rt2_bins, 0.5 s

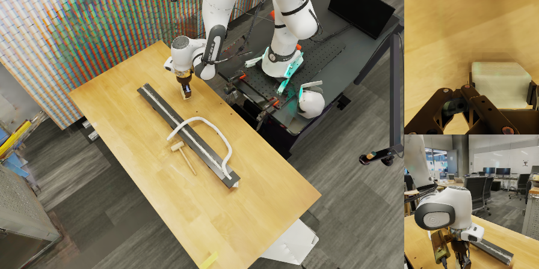R 430 -206 31, -1 0 -100, 38 93 0, 56. Camera 921 496 1218, -30 -35 -89, -76 65 0

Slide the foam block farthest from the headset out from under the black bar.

0 125 134 117 128 128 128 211
